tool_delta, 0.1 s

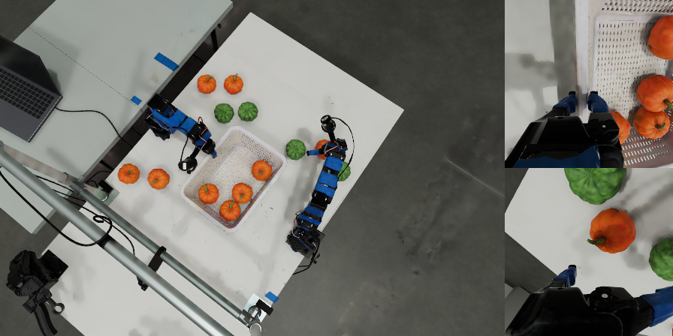R 283 1159 384, 21 81 54, -91 36 -19, 95. L -139 1184 351, 18 98 -13, 78 -22 -59, 14. Camera 1282, 0 97 25, 100 0 0

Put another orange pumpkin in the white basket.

R520482515506500510501 L500500500500500500486
